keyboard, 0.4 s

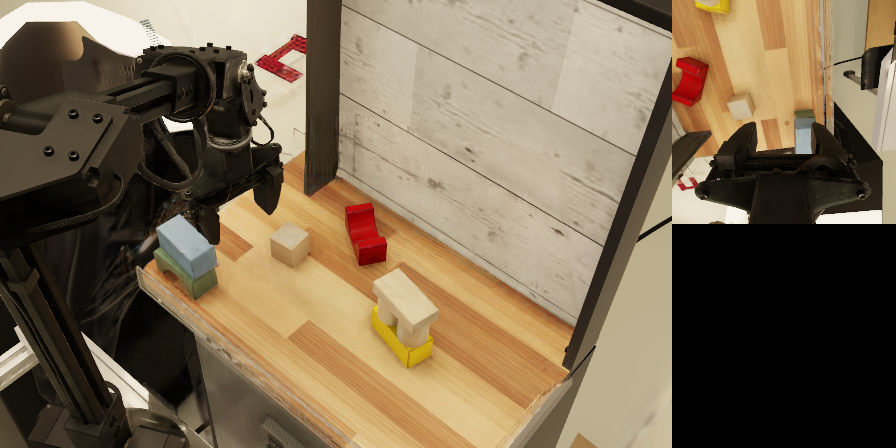R -89 560 522, 0 100 1, -77 0 -63, 51. Camera 677, 0 74 67, 100 0 0

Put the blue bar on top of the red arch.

> a26 f10 w12 q1
